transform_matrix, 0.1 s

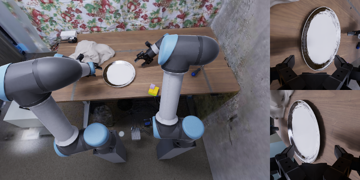R 562 -15 72, -18 74 -65, 15 -63 -76, 85. L 485 298 94, 12 -70 -70, 9 -70 71, 85. Camera -188 48 968, 50 -1 -87, -7 -100 -2
right matrix: 0.974 0.147 -0.175 0.562 0.228 -0.630 0.742 -0.015 -0.002 -0.763 -0.647 0.072; gripper: 0.085
left matrix: 0.988 0.090 0.124 0.485 0.152 -0.695 -0.703 0.298 0.023 0.713 -0.701 0.094; gripper: 0.085

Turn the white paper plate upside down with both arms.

right matrix: 0.974 0.147 -0.175 0.562 0.228 -0.630 0.742 -0.015 -0.001 -0.763 -0.647 0.073
left matrix: 0.974 0.143 0.175 0.486 0.226 -0.622 -0.750 0.315 0.001 0.770 -0.638 0.074
